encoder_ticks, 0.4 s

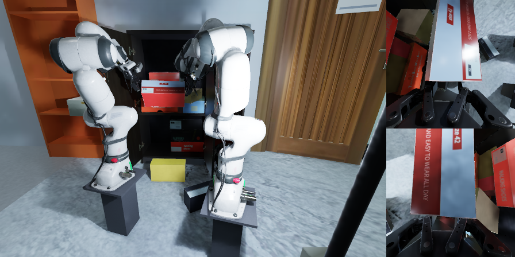R joints -7 -16 40 -128 35 150 -106, 512 69 741, 44 46 -77, 75 28 60, 57. L joints 21 -43 2 -143 -26 115 103, 401 366 751, 40 -29 -87, -89 -34 -30, 57. Camera -730 -333 921, 91 26 -33, 27 -96 1
1965,1860,2498,597,2446,3752,844,57,2285,1560,2069,417,1756,3356,3219,57

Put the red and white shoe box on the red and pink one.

2005,1854,2478,684,2496,3722,807,56,2255,1549,2054,502,1718,3323,3173,57
